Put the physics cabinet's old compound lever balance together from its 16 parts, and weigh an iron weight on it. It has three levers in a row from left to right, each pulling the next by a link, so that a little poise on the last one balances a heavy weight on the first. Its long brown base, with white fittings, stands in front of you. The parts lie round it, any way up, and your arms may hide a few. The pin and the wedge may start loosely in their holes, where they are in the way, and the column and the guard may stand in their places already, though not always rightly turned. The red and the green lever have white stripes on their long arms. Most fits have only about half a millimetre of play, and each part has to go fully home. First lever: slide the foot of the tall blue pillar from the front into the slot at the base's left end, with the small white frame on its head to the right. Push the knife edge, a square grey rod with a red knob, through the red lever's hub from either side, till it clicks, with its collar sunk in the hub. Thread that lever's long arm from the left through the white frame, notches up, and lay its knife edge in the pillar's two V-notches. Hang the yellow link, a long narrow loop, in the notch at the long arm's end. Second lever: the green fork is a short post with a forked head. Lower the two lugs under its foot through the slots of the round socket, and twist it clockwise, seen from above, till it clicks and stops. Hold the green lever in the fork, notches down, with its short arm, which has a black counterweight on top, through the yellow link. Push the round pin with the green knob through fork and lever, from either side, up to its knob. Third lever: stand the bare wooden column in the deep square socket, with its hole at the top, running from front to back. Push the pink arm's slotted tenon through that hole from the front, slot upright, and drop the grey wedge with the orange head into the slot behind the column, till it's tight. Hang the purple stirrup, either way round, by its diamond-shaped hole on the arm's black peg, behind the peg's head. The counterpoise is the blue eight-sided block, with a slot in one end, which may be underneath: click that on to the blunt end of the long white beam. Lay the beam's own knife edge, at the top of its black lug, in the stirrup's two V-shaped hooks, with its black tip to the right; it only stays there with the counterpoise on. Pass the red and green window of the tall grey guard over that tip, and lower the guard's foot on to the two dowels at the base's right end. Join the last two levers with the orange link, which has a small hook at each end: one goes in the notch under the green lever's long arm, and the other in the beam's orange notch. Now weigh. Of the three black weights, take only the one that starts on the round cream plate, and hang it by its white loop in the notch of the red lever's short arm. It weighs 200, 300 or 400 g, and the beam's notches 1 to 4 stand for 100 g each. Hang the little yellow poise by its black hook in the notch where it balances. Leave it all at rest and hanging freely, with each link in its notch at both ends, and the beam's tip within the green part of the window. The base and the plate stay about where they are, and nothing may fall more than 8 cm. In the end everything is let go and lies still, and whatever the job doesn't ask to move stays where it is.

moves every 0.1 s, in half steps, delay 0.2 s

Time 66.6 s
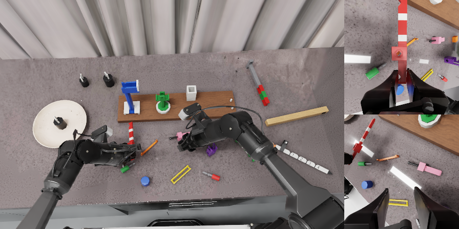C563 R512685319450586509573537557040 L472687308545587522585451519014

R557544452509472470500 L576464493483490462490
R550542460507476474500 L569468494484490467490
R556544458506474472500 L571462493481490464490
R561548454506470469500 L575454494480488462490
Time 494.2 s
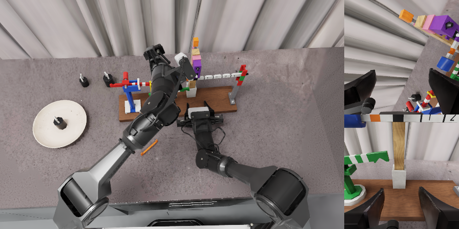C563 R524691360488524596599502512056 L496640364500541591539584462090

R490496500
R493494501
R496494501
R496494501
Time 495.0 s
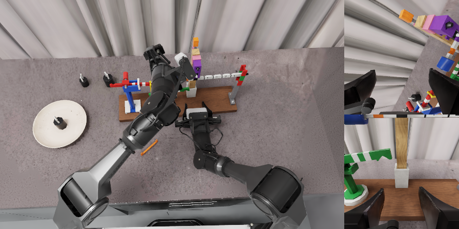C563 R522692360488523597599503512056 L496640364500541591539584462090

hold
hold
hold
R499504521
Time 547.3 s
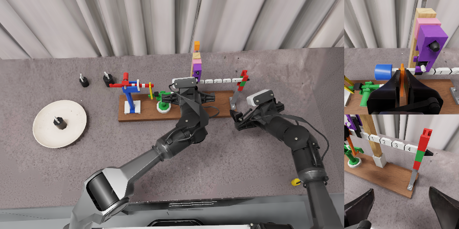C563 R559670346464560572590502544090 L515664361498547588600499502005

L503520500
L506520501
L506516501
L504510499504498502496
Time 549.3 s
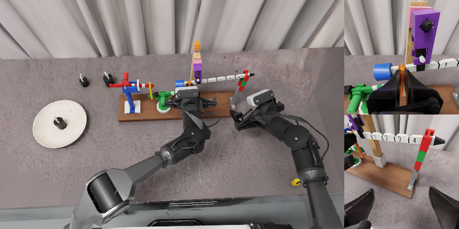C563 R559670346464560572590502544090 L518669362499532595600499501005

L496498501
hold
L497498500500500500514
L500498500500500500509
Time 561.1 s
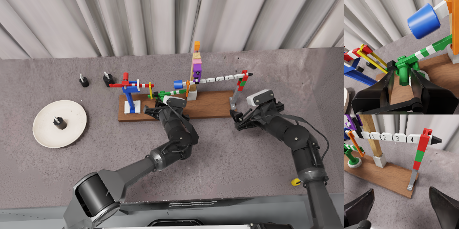C563 R559670346464560572590502544090 L494683356473543587587548503027

L503502498
L503502498
L503502498
hold
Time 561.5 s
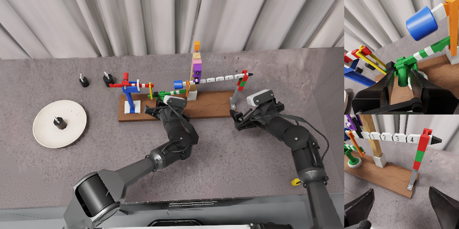C563 R559670346464560572590502544090 L495683356474542587588548503027

hold
L502496486503500498500
L506490472508500494500
L508482465511500491500
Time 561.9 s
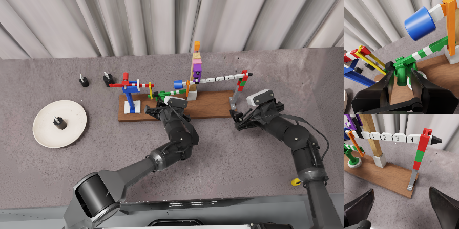C563 R559670346464560572590502544090 L495683356475542587588548502027

L505474468513498490500
L500472474512496493500
L496478482509496495500
L493480485508494497500
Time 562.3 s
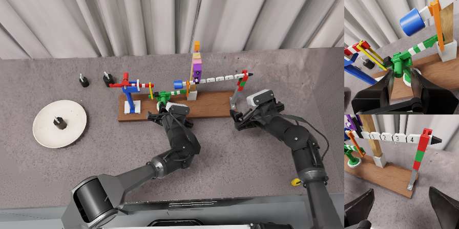C563 R559670346464560572590502544090 L498683351478539589589545503027

L490480485508494497500
L492480483508494497500
L492480483508496497500
L492480483508496497500
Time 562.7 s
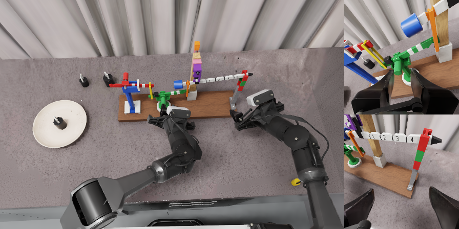C563 R559670346464560572590502544090 L499681349478537590590543504027

L490482487506496498500
L488486492504494499500
L485486497503494500500
L483488498503492500500
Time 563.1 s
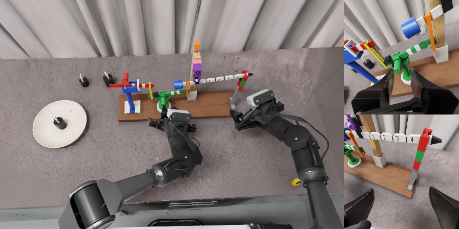C563 R559670346464560572590502544090 L500680347480535591591541504027

L483488498503492500500
L483488498503492500500
L483488498501494502500
L483490498501494502500
L484492500502494503500
L486496498501494504500
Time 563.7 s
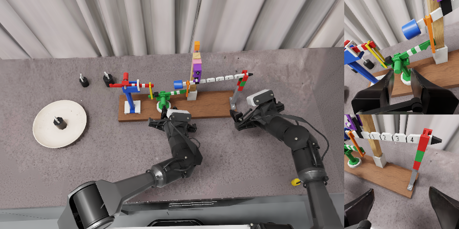C563 R559670346464560572590502544090 L500679346480535592592540504027

L486498498501494504500
L486498498501494504500
L486498498501494504500
L487498500502494503500
L486498498502492503500
L486498498501492502500
L486498498502494503500
L486498498502494503500
L486498498501492502500
L487496500501492502500
L487496500501494502500
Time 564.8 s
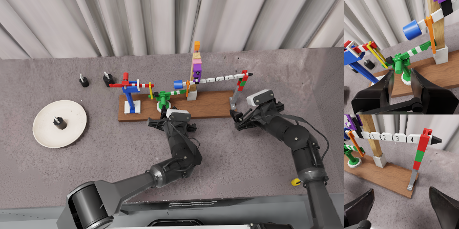C563 R559670346464560572590502544090 L500679346480535592592540504027

L475490491496492498530
L465488485488490494530
L445484475476488489518
L429480465465488485500
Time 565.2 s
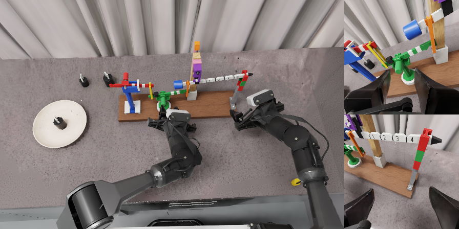C563 R559670346464560572590502544090 L499678346480536591592539505047

L421484461457492481500
L419492459454496480500
L425500463453504479500
L431506465453512479500
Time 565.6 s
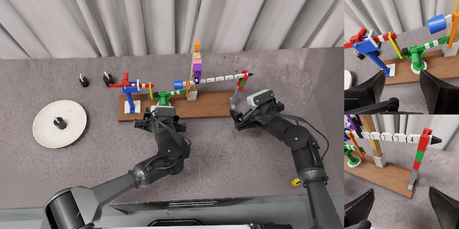C563 R559670346464560572590502544090 L488674340478553582595532506058

L468508479468516482500
L478506489474524480500
L478506495476528476500
L483504501480530475500
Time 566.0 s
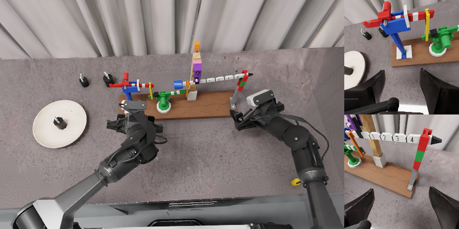C563 R559670346464560572590502544090 L471672333478572565596527503058

L483498511488534472500
L482496522496534470500
L476492531501536469500
L504486543512530470500
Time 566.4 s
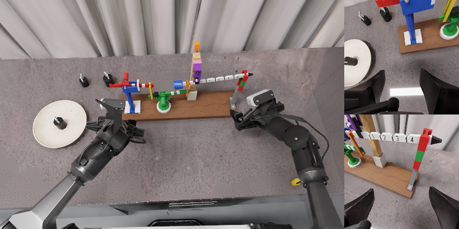C563 R559670346464560572590502544090 L458673328485585551597522493058

L502482557522528473500
L491480566529524472500
L474478574532526472500
L495472581537522473500
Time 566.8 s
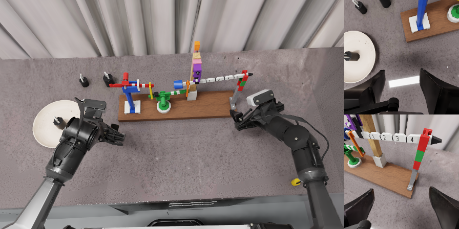C563 R559670346464560572590502544090 L447674324493591541597515482058

L490470590545516477500
L476470595549512479500
L457470600552510479500
L471464602553506483500
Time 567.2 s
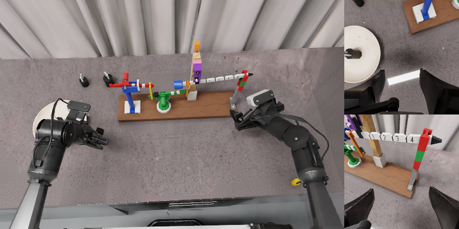C563 R559670346464560572590502544090 L438676321501593537596510473058

L462464604556502487500
L448466605557496488500
L430470604559496491500
L442466604558492492500
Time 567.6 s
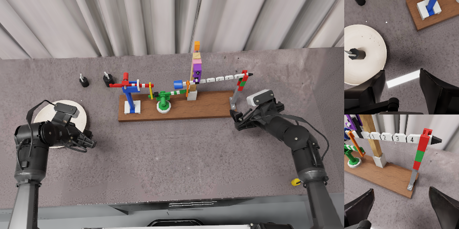C563 R559670346464560572590502544090 L430678321507592538594506468058

L434470603559488494500
L421474601557484495500
L403480597559482497500
L415476598556480499500
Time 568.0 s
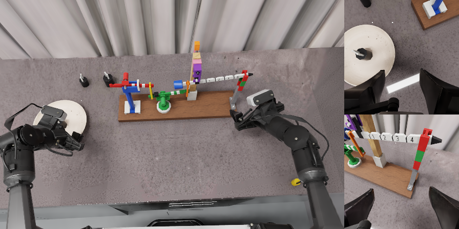C563 R559670346464560572590502544090 L422679321512590542593504464058

L409486595556474499500
L398496591554468498500
L383506585554464498500
L393498584550464499500
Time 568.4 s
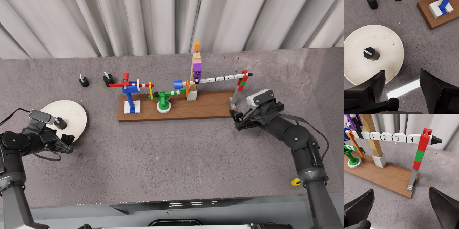C563 R559670346464560572590502544090 L414682321516586548593503463058

L405506586546458497500
L415514586542456492500
L418522583541452490500
L415518580538452493500
